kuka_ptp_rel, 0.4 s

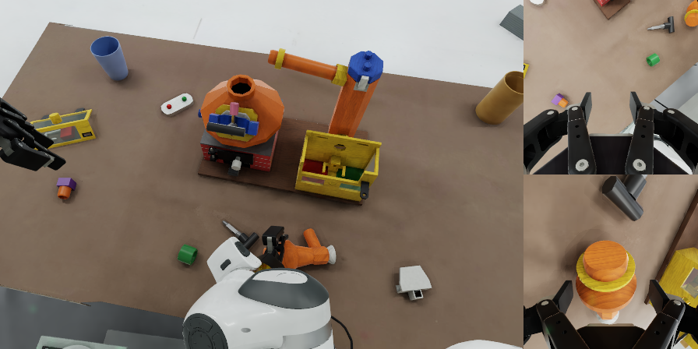R joints 22 4 42 -135 -52 126 6, 318 -17 51, 54 -24 -81, 84 16 51, 87. L joints -28 -48 20 -138 3 101 30, 348 382 301, 12 -23 -97, -64 -76 11, 50. Camera 140 4 763, 45 8 -89, 19 -98 1

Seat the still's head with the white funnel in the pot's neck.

R: PTP_REL {A1 -0.18, A2 1.19, A3 -0.50, A4 0.07, A5 -1.60, A6 0.39, A7 0.91}
R: GRIP(87.5)
